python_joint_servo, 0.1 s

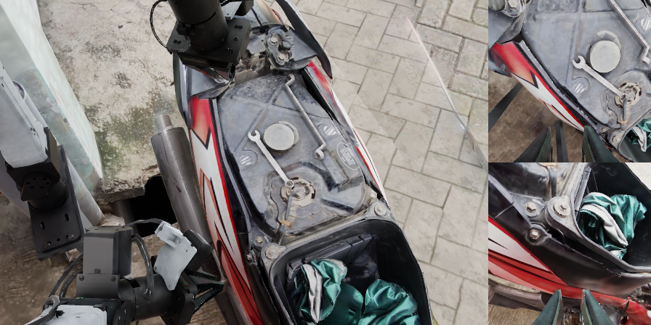R joints 66 82 16 6 48 24, 209 -48 230, 82 1 -58, 27 -88 38, 15. L joints -6 92 91 -77 -6 -53, 327 194 415, 23 8 -97, 73 -67 12, 22. Camera 181 -245 908, 20 48 -85, 92 -38 0
right.servo_j([1.151, 1.427, 0.279, 0.109, 0.840, 0.420])
right.gripper.move(0.015)
left.servo_j([-0.101, 1.604, 1.595, -1.342, -0.102, -0.925])
left.gripper.move(0.022)

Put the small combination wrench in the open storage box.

right.servo_j([1.249, 1.789, 0.240, 0.631, 1.002, 0.411])
right.gripper.move(0.014)
left.servo_j([-0.128, 1.669, 1.624, -1.343, -0.125, -1.111])
